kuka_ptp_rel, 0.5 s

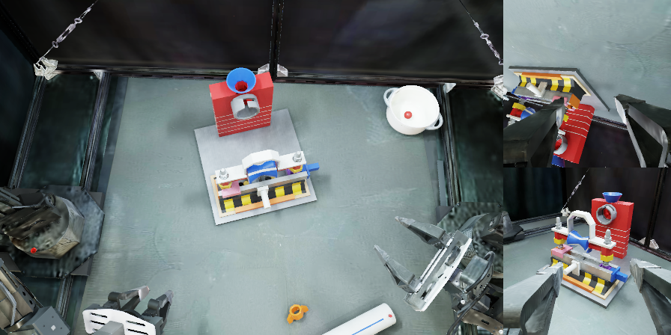R joints 61 -11 66 -84 97 143, -21 -210 220, 60 80 4, 80 -61 4, 59. L joints -54 1 33 39 75 19, -128 205 124, 53 -37 -77, 12 92 -36, 44. Camera -180 24 943, 36 2 -93, 5 -100 0

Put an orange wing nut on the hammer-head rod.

R: GRIP(60.0)
L: PTP_REL {A1 -5.27, A2 -5.56, A3 4.20, A4 -11.75, A5 -7.01, A6 14.67}
L: GRIP(45.5)
